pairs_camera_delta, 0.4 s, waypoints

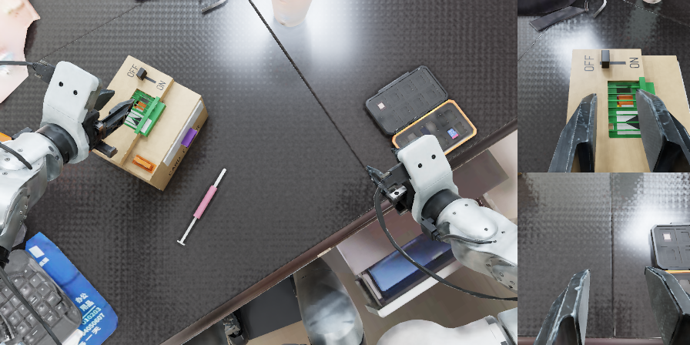R 177 -15 640, -41 -52 75, 84 -52 10, 39. L -190 -98 614, 41 -56 72, 87 49 -12, 25. Camera 720, -1 -20 -98

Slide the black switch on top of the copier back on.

R: position x=+13 y=+6 z=+4 rotation rx=-1.3 ry=+1.4 rz=+1.4 grip=+1 | L: position x=-3 y=-4 z=-4 rotation rx=+0.5 ry=-0.4 rz=-0.6 grip=+1
